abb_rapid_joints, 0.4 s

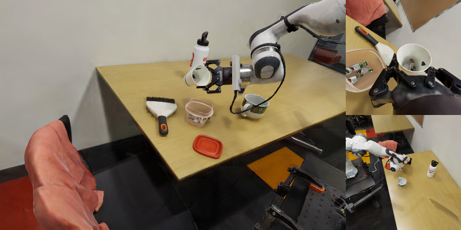R joints -56 50 28 -101 89 136 -28, 696 -226 173, 82 47 -31, 50 -34 80, 78. Camera 257 552 544, 47 -69 -55, -75 -64 16
MoveAbsJ [-56.1,49.9,28.1,-101.3,89.3,135.7,-27.6], vmax, fine, tool0;
g_MoveTo 77.5;

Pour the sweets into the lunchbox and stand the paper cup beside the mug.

MoveAbsJ [-62.1,58.9,30.0,-100.0,92.4,121.6,-67.6], vmax, fine, tool0;
